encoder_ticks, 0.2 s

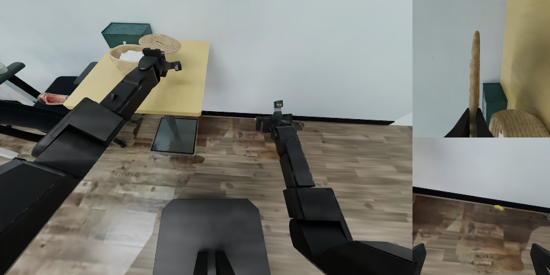R joints -7 9 0 -86 0 0 34, 617 -279 -70, 86 -10 -50, -1 -99 17, 99. L joints 46 -24 -40 65 -47 -7 -14, 813 213 124, 99 -12 -6, -6 2 -100, 5. Torso joints 120. Base. Camera 219 25 428, 50 0 -86, 0 -100 0
1971,2155,2047,1066,2051,2053,2433,99,2568,1776,1593,2785,1512,1970,1890,5,120,0,0,2048

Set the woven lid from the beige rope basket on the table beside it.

1971,2155,2047,1066,2051,2053,2433,99,2572,1778,1576,2785,1514,1971,1932,1,120,0,0,2048
